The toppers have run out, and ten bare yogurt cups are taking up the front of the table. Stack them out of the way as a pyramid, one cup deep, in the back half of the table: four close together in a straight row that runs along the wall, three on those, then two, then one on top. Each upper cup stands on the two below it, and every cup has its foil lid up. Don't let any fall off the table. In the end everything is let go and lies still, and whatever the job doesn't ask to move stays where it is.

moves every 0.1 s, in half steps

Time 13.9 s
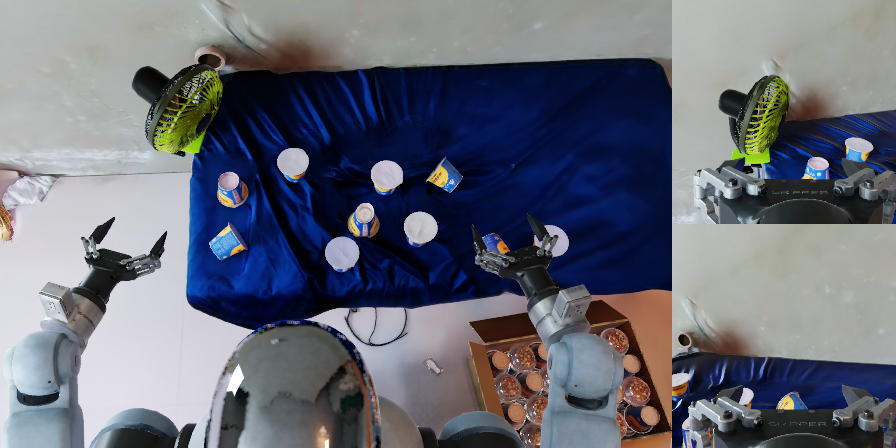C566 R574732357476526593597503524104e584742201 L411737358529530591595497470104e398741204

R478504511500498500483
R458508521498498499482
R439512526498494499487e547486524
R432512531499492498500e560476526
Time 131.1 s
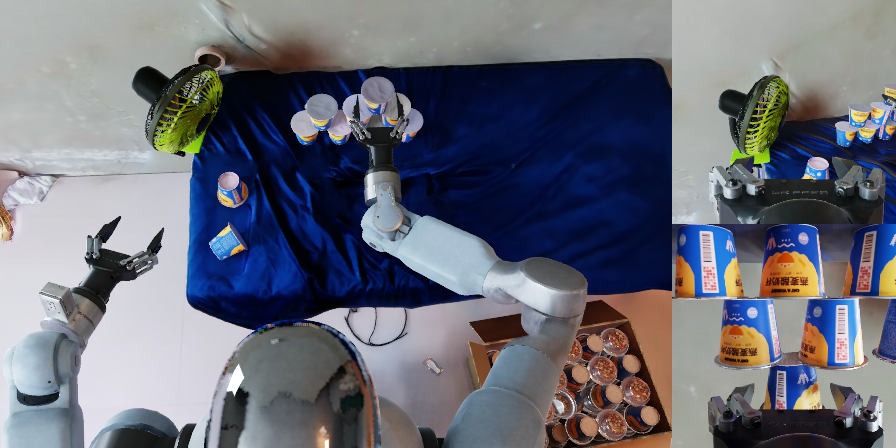C566 R525751440497488599400500497082e590723311 L411737358529530591595497470086e397740204

hold
R502504479 L517488501498500507500
R502506458 L532476503493502512500
R498506438 L553482503491506519500e430462525
R496502428e535518456 L557498502490506524500e388414525
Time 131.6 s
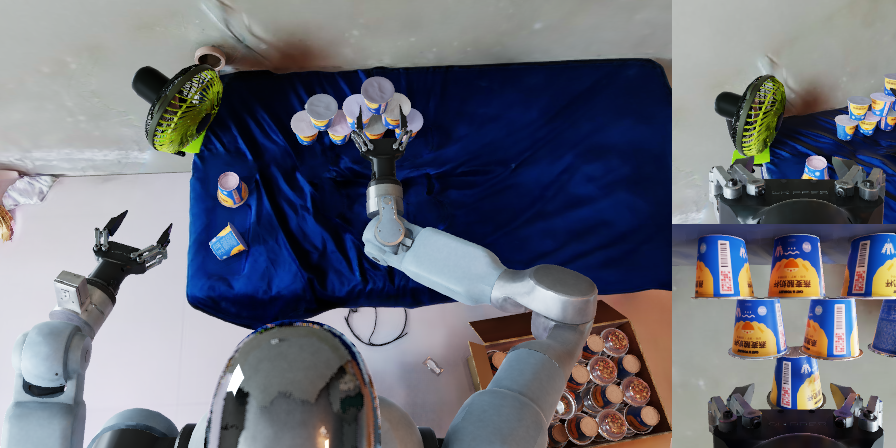C566 R527751431497488599400501497082e595723307 L417734359526537589595506470086e388736208

R493500448e524522462 L546512495491506517500
R507492452 L538516493488506516500
R521474444 L535520498487506519500e401400552
R520476442 L539520497488508522500
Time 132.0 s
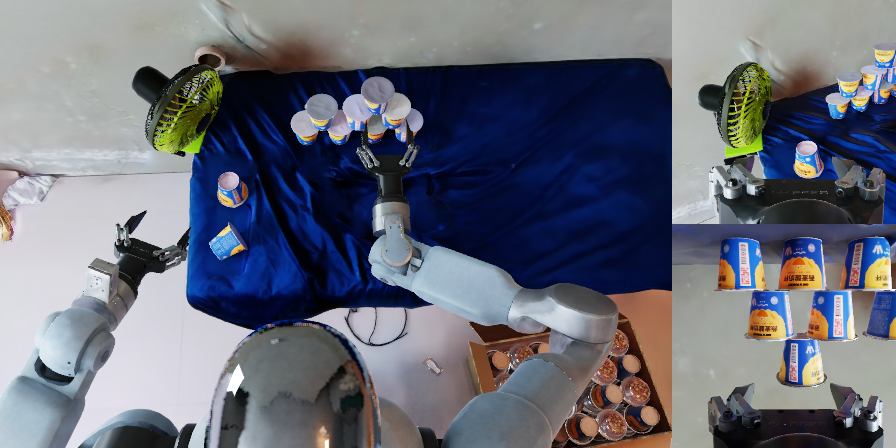C566 R530748420498488599400500498082e602724300 L424737359523547585593516466086e369718217

R517476443 L534522494487508520500
R524476441e545492447 L534522494485508519500e427394586
R526476446e542494446 L528522496485508519500e439396591
R527478444 L525518499487510520500
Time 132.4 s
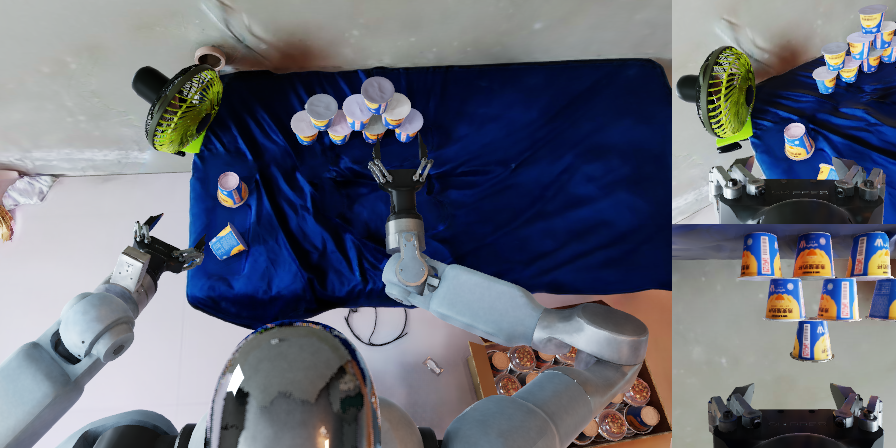C566 R536743409497488599400500497082e610722291 L430741359520559578588524459086e356698234

R529474442 L523520500485510521500
R528478446 L519520501487508519500
R527482444 L515520502487508519500
R530486439e535478442 L517522501484510517500
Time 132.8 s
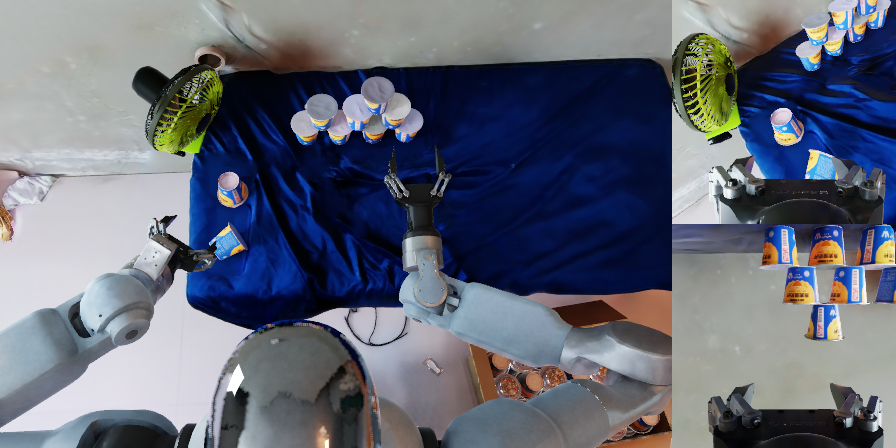C566 R543739398497488599400500497082e618716282 L435746358517570570582530451086e352682253

R529488442e531480443 L516518504486510517500
R529490443 L509520503484508517500
R532490440 L511522503482508518500
R529494443 L511518507486510517500
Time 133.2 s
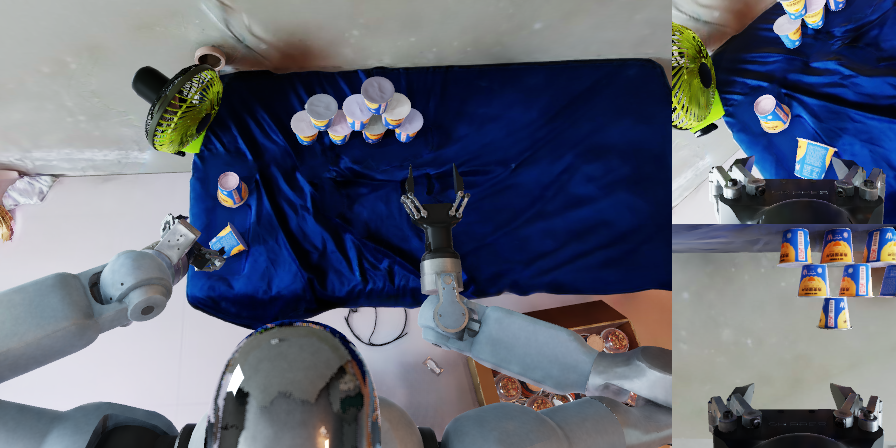C566 R550737387497488599400500497082e623711272 L439750358513579560575532442086e356665271

R513500467 L512526505482512518500e548402584
R501502489e503502482 L513538502477514519500e566390595
R497500497e500508487 L508538512477514519500
L505538511477512515500
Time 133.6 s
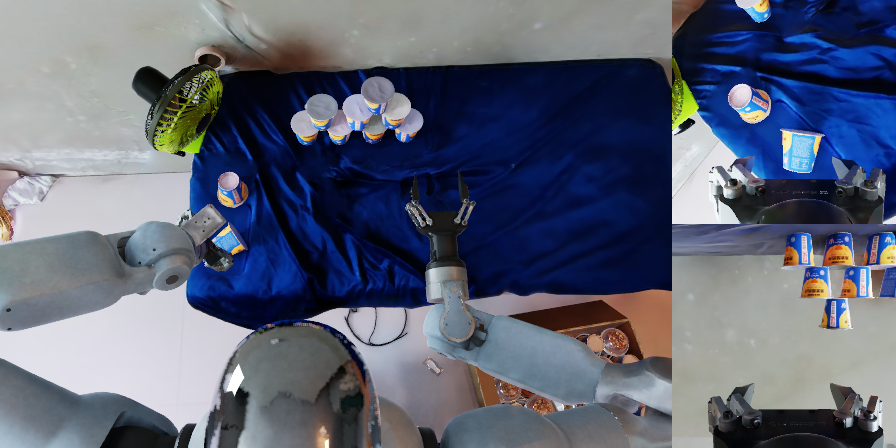C566 R551737384497488599400500497082e625710268 L442758359507589544564530429086e368647288

L502528508484508511500e557446552
L500522506490506507500e554450540
L498522507492506507500
L496520507493504506500
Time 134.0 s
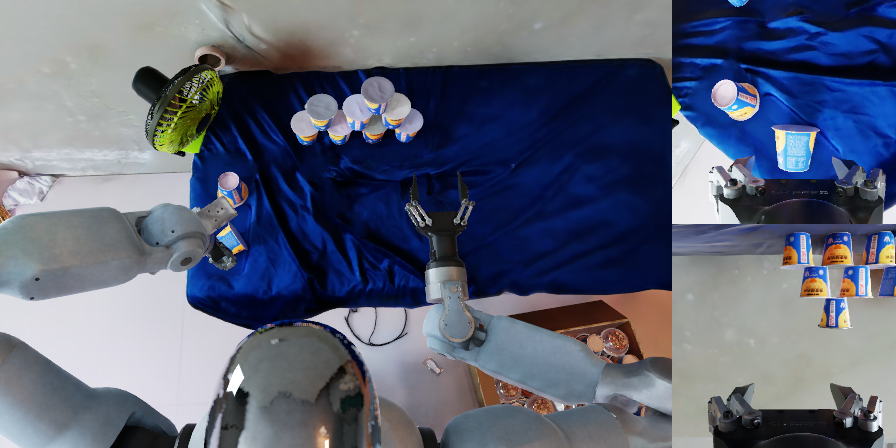C566 R551737384497488599400500497082e625710268 L443763360505593536559527424086e378639297

L499518502493502504500e543466525
L501516502495502504500e553456524
L496512507497504503500
Re500508487 L497514503495504504500
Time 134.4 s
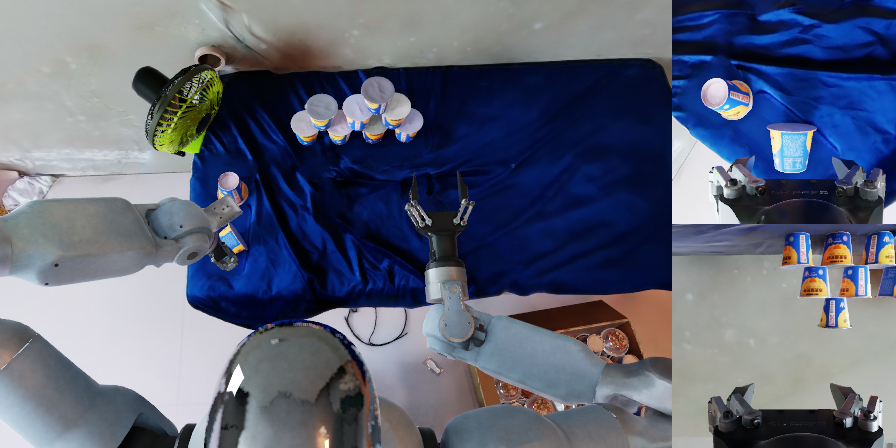C566 R551737384497488599400500497082e625710268 L443766360503594533556525421086e385634301

Re500508487 L499516502495502504500e550470523
L500510500e544470516
L493500504
L497500503
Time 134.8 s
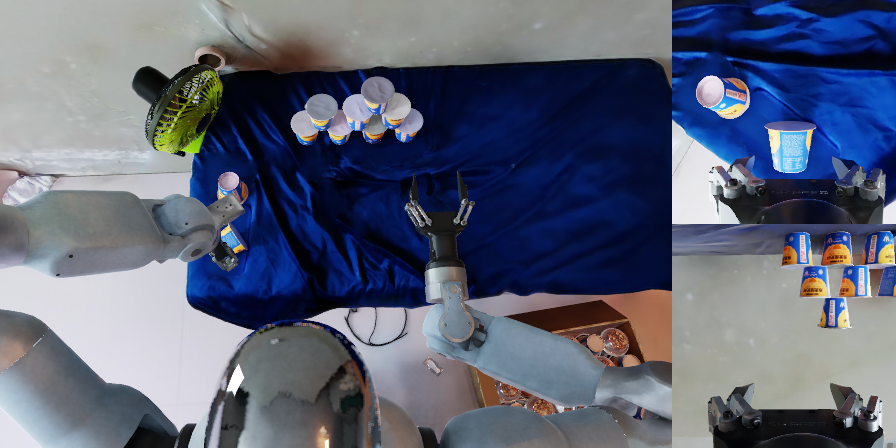C566 R551737384497488599400500497082e625711267 L443767360502595531555524420086e391631304

hold
hold
L501526510
L501546516
L500550513e546506543
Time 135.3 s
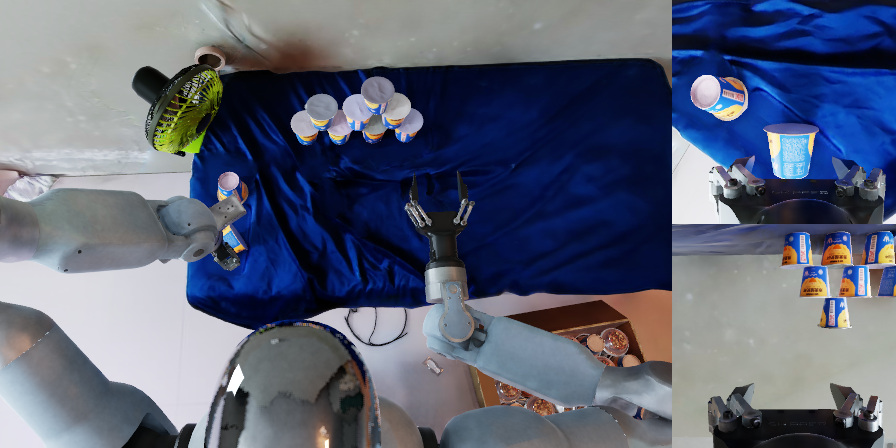C566 R551737384497488599400500497082e625711267 L443773362503595531555524420086e393633308

L500528508e550486527
L493522506
L496526507
L498526507
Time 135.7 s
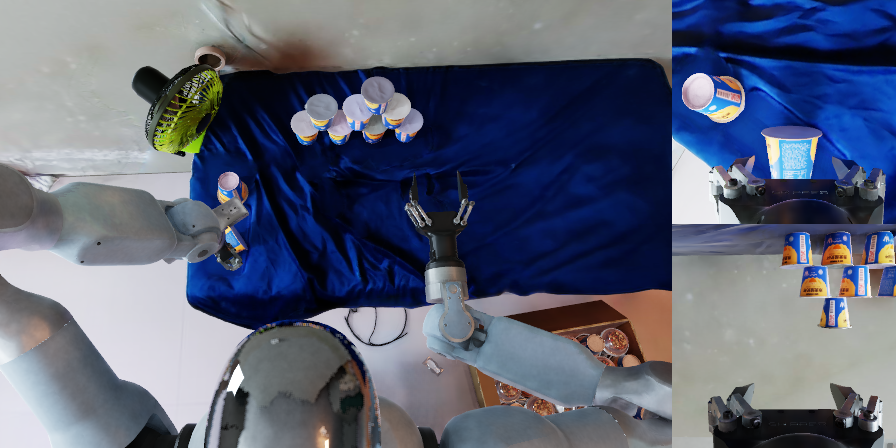C566 R551737384497488599400500497082e625711267 L443778364503595531555524420086e399633313

L500520506e528500519
L500516508e532496516
L497516505
L497518503
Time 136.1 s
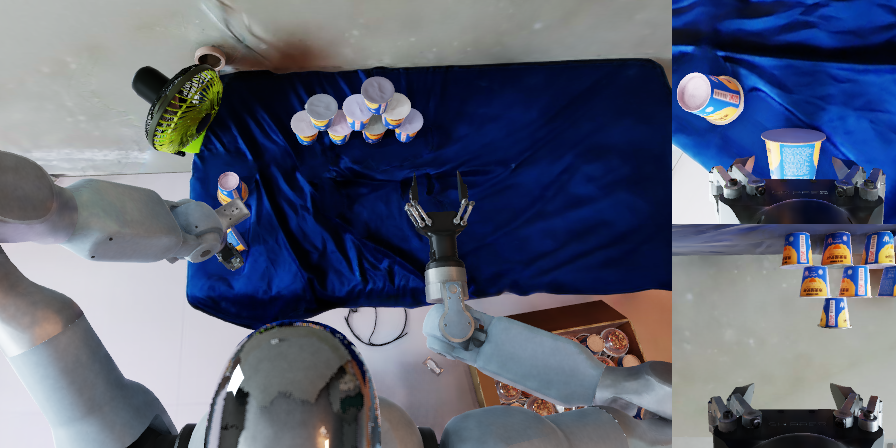C566 R551737384497488599400500497082e625711267 L443781365503595531555524420086e403634316

L499516502
L499512504
L499508504
Le509498503
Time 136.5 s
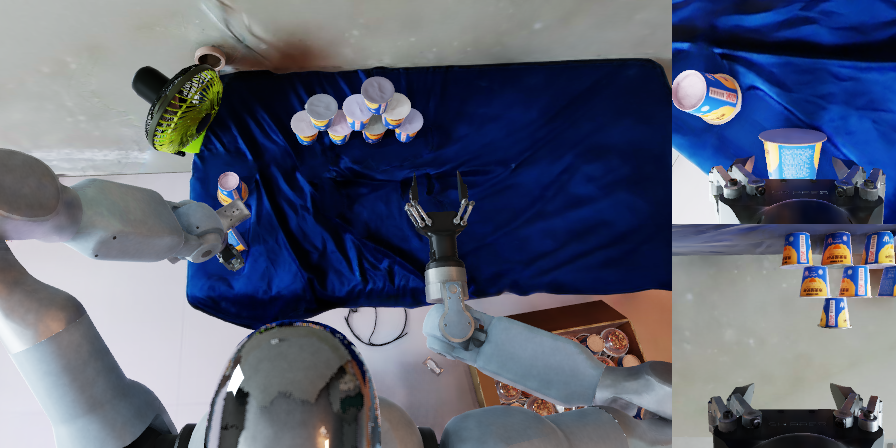C566 R551737384497488599400500497082e625711267 L443783366503595531555524420086e403635317

Le509496502
hold
hold
hold
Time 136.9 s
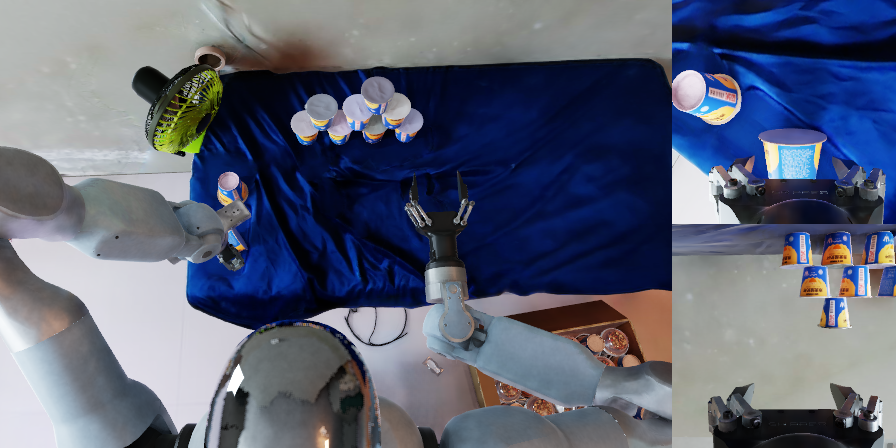C566 R551737384497488599400500497082e625711267 L443784366502595531555524420086e404635317

L500498500500500500460
L500498500500500500460
L500500500500500500460
L499500498500500500470
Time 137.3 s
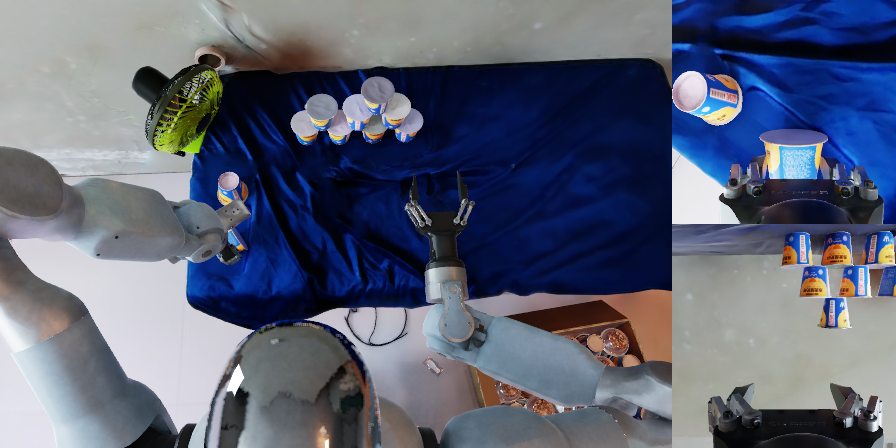C566 R551737384497488599400500497082e625711267 L443783366502595531555524420057e404634317

L499500498500500500470
L499500498500500500470
L500478500
L500454500
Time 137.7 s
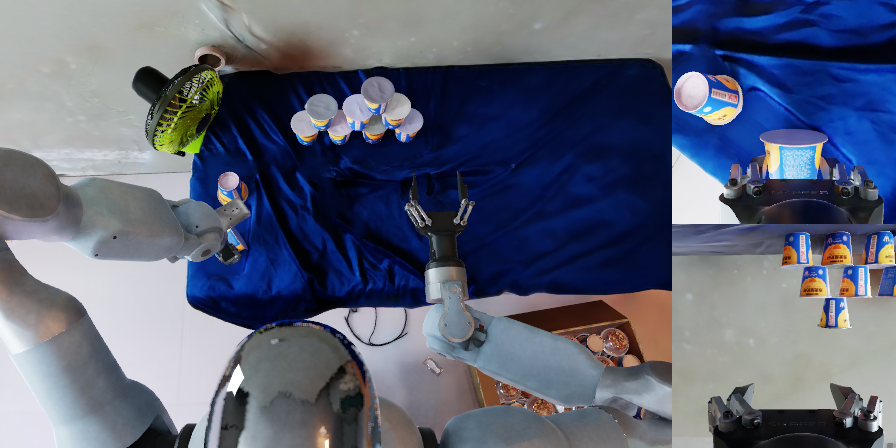C566 R551737384497488599400500497082e625711267 L443781366503595531555524420057e404633315

L508430512505500494490
L516422518508498491490
L527436534511498488490
L540454544514500485490
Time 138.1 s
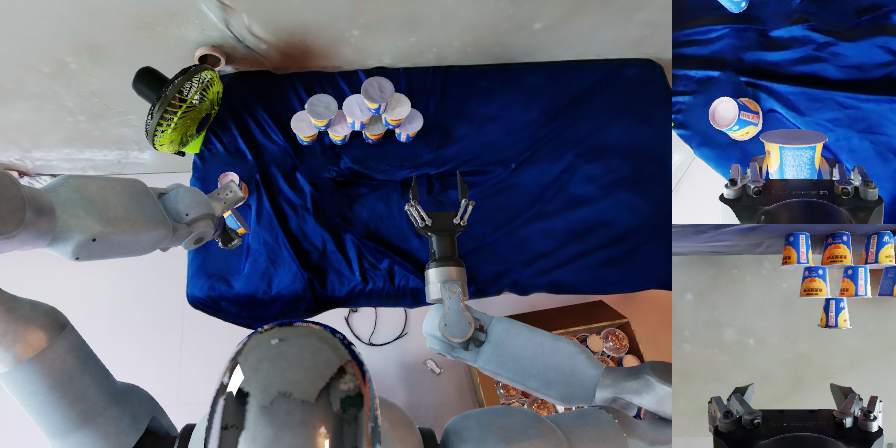C566 R551737384497488599400500497082e625711267 L447768370509593536558525422057e400627308

L539466547514500485490
L538468551514498483490
L541466555517498480490
L533476542514498483490
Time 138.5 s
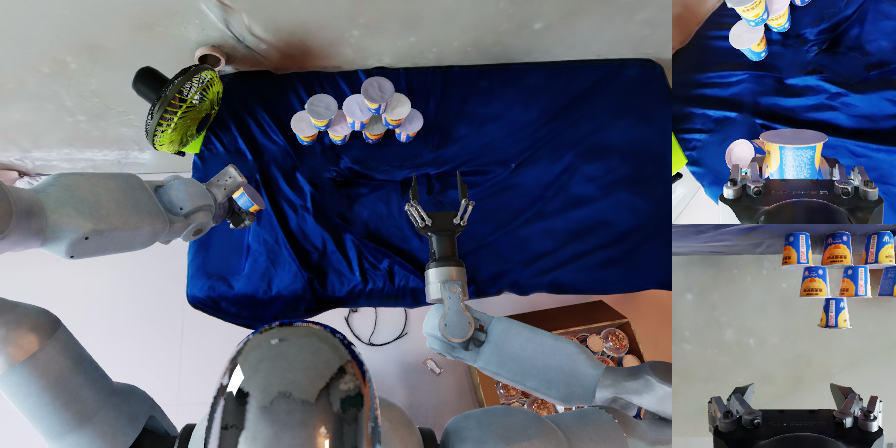C566 R551737384497488599400500497082e625711267 L455761380520587546562525426057e396628307

L535478540514498483490
L542474550517500478490
L532480538512500484490
L530482537511498482490
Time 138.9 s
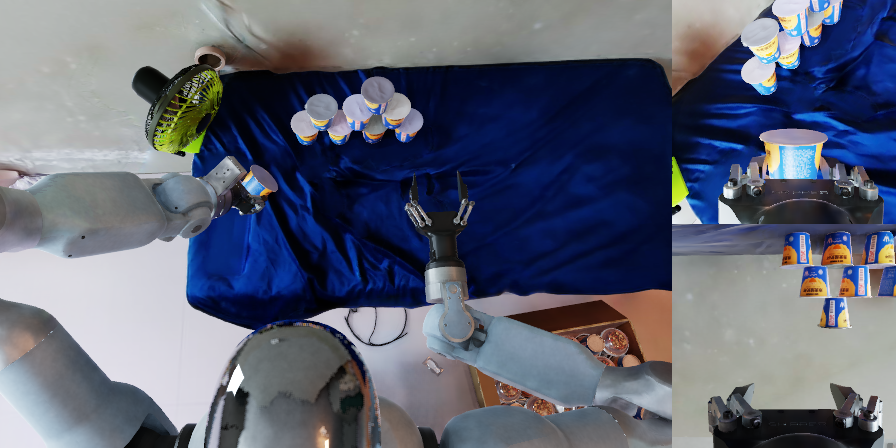C566 R551737384497488599400500497082e625711267 L462757388530578554566524428057e393632308

L541474548518498476490
L525484536512498484490
L529486533511500482490e480536510
L541476548517500474490e477546513
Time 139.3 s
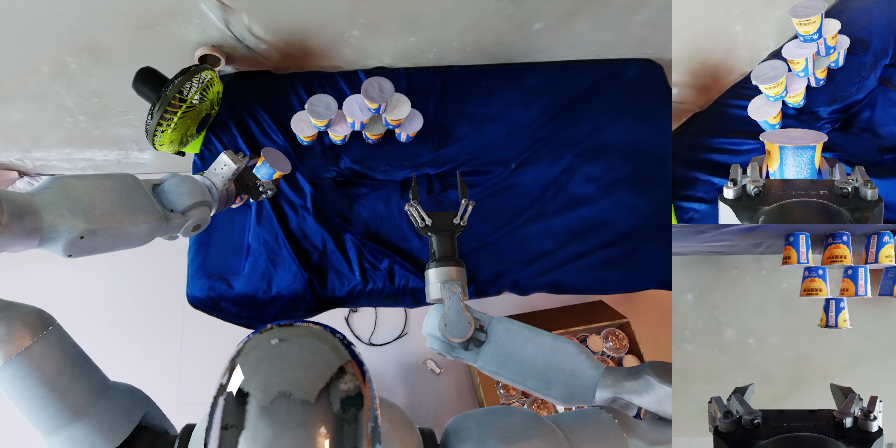C566 R551737384497488599400500497082e625711267 L469752397541567562569521431057e390638310

L525486534509498483490
L527486534510500485490
L541474548517502474490
L526488532511500482490
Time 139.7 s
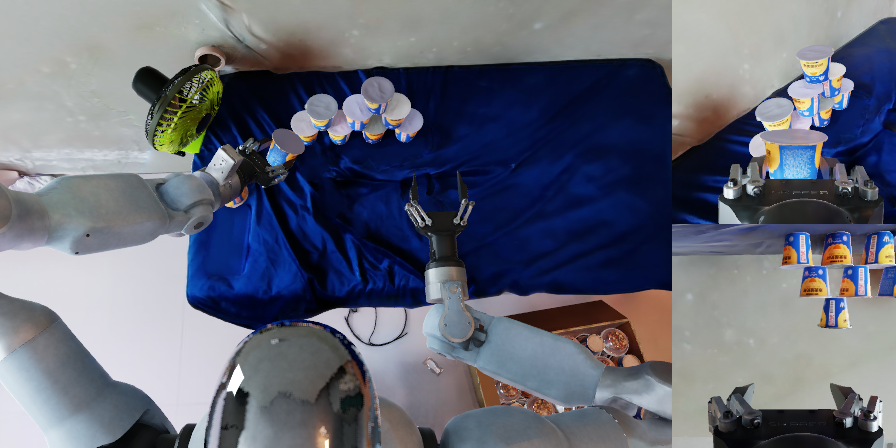C566 R551737384497488599400500497082e625711267 L475749404550554568572517433057e388645313

L524490532509500483490
L541476548515502475490
L527486536509500483490
L527490536508500485490
